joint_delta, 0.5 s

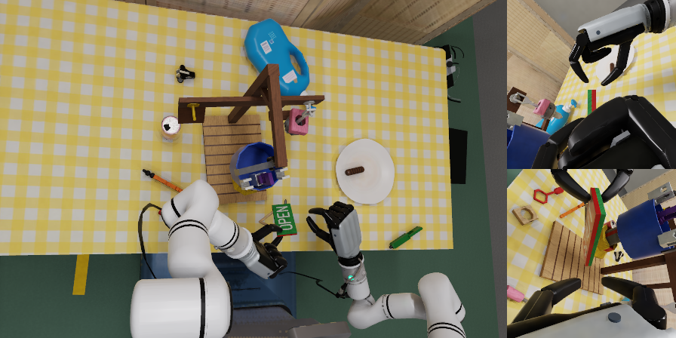R joints 29 -107 -11 -81 -92 108 -13, 320 -95 204, 43 77 -47, 63 12 77, 22, tips -7 77 133, -5 122 139, -14 89 85, -32 88 81, -51 93 79. L joints -105 -68 31 -85 137 70 82, 283 -16 228, 56 -75 -36, -72 -22 -66, 9, tips 13 79 131, 15 113 137, 20 86 84, 37 87 77, 56 94 73. Camera 347 258 1032, 10 -25 -96, -1 -97 25

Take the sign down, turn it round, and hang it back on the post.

R487523520493440489433507t500501500i500499500 L636508526516499594508491t500500500
